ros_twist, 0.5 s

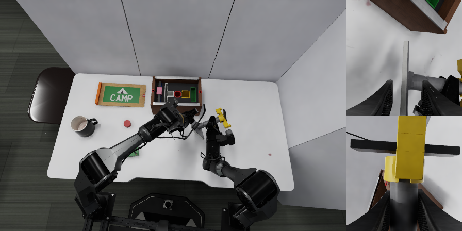R 383 -182 148, 96 -7 -27, -28 -34 -90, 25. L 352 -62 194, 31 -37 -88, 51 -71 48, 31. Camera 52 -18 996, 37 3 -93, 7 -100 0

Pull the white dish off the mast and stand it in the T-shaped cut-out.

right_twist: {linear: {x: 0.002, y: 0.000, z: 0.000}, angular: {x: 0.00, y: 0.00, z: 0.00}}
right_gripper: {position: 0.000}
left_twist: {linear: {x: 0.000, y: 0.000, z: 0.000}, angular: {x: 0.00, y: 0.00, z: 0.00}}
left_gripper: {position: 0.032}
